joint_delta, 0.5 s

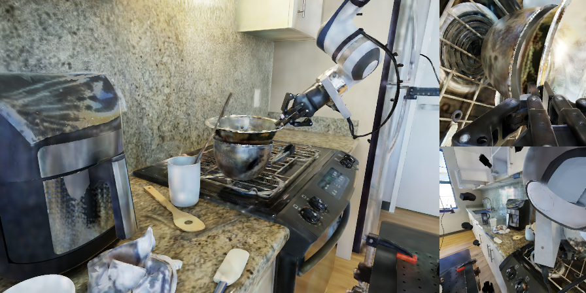R joints -64 5 22 -131 65 126 -36, 506 -258 209, 63 44 -63, 51 38 77, 10. Camera 209 551 355, 52 -81 -25, -84 -55 2

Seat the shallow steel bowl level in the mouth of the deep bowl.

R499528499503508503476491
